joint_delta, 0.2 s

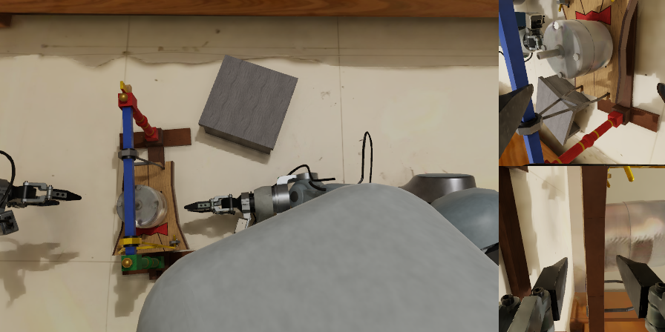R joints -56 65 -37 57 -84 13 51, 271 93 126, 33 94 -3, 1 3 100, 44. L joints -43 -48 145 -72 73 -26 -66, 362 306 290, -29 -62 -73, 28 67 -69, 100. Camera 93 13 1203, 20 -9 -98, -41 -91 0

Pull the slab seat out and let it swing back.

R504513500509502497473501 L500500500500500500500501
